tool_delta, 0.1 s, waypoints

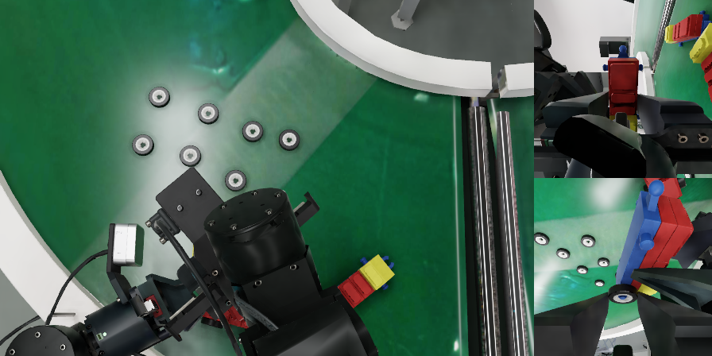R -48 591 85, -36 83 43, -75 2 -66, 27. L -46 619 51, 88 1 48, -1 100 -1, 31. Camera 750, 0 97 24, 100 0 0

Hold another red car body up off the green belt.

R500500500500501499510 L500499500501501500485
